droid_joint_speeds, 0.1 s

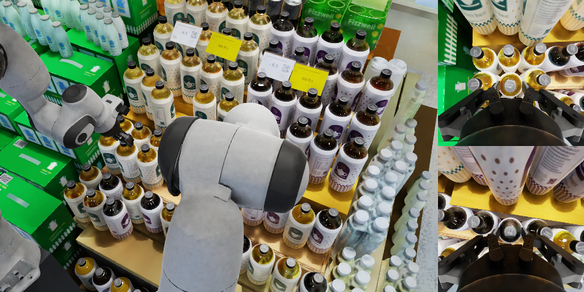R joints 8 23 0 -140 -9 183 -38, 554 -221 45, 34 5 -94, 15 -99 0, 52. L joints -3 17 1 -151 4 188 -48, 500 285 50, 35 -1 -94, -4 -100 0, 52. Camera -91 -405 996, 58 30 -76, 46 -89 1

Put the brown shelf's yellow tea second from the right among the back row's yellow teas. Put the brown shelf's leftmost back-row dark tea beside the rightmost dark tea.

[-0.23, -0.45, 0.04, -0.28, 0.03, -0.13, 0.00, 0.39, -0.34, -0.36, 0.12, -0.03, -0.03, -0.23, -0.01, 0.38]
